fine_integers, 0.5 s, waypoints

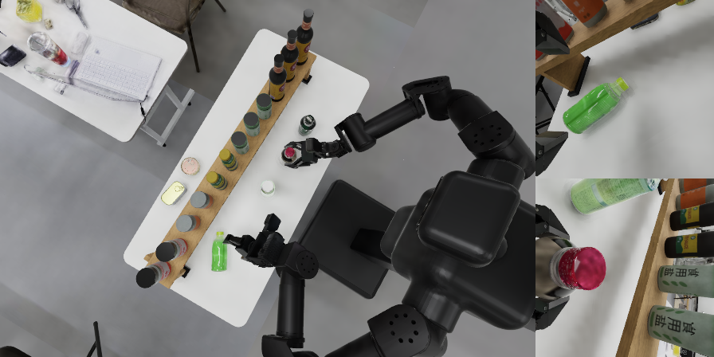R 451 -78 65, 74 45 -49, 52 -85 1, 65. L 442 334 144, 50 40 -77, -86 21 -46, 88. Camera 397 176 1124, 7 -12 -99, -86 -51 0
45139,-7755,6497,-24118,-6924,-14074,6530,44233,33356,14370,-16351,18186,-594,8835

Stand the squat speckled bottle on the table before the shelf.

45001,-7793,6301,-24179,-6957,-13988,4234,47825,36180,10787,-23508,15588,-953,8796
